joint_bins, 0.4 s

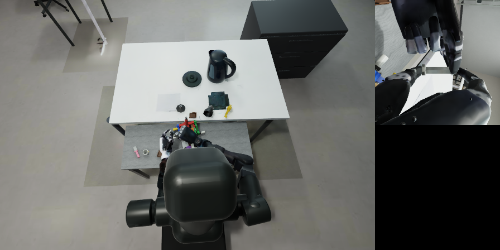R joints -40 -18 65 13 -48 -5 -44, 410 117 106, 38 83 -41, 7 42 91, 47, tips -1 92 169, -4 160 182, -10 98 117, -31 99 119, -48 100 120. L joints 2 -2 -13 -18 -30 7 26, 419 135 124, 63 -59 51, 77 55 -32, 23, tips -7 113 157, -6 162 167, 8 110 110, 33 113 109, 41 114 111. Camera 40 24 1092, 40 1 -92, -2 -100 -2

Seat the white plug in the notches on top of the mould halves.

128 128 128 128 128 128 128 0 128 128 128 128 128 128 128 128 128 128 128 128 128 128 128 127 130 126 128 127 127 131 148 128 124 129 128 138 128 128 128 128 128 128 128 128 128 128
